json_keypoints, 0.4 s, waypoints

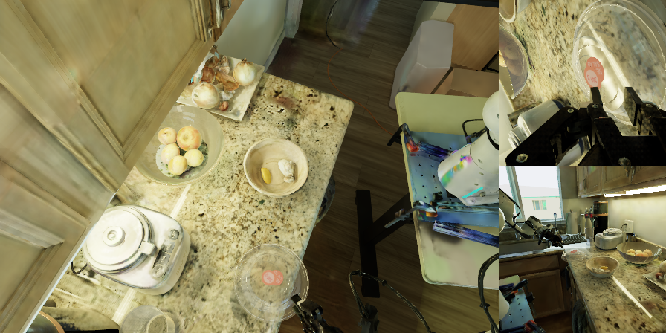R 506 405 94, 51 -63 -58, -21 56 -80, 29. Camera 622 471 961, 3 -45 -89, -100 -8 0
{"arm": {"points": [444.3, 481.6, 163.8, 510.7, 391.6, 113.7, 500.4, 419.2, 74.5]}}

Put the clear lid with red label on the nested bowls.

{"arm": {"points": [357.0, 485.2, 82.7, 453.7, 410.0, 86.9, 449.2, 418.1, 37.7]}}
